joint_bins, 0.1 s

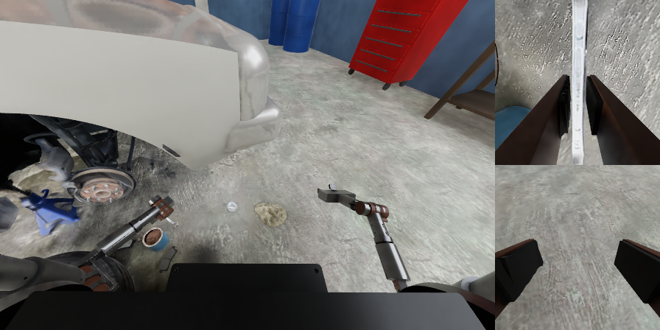R joints -101 79 112 -98 25 46 -11, 657 -451 187, 72 2 -69, 1 -100 -2, 72. L joints -90 -82 109 -78 13 74 -91, 571 500 64, 21 31 -92, 82 -57 -1, 15. Torso joints 19. Base. Head 0 48. Camera 153 0 969, 67 0 -74, 0 -100 1

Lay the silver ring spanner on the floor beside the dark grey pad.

128 128 128 128 128 128 128 255 130 126 135 124 132 129 133 2 128 128 128 128 128 128
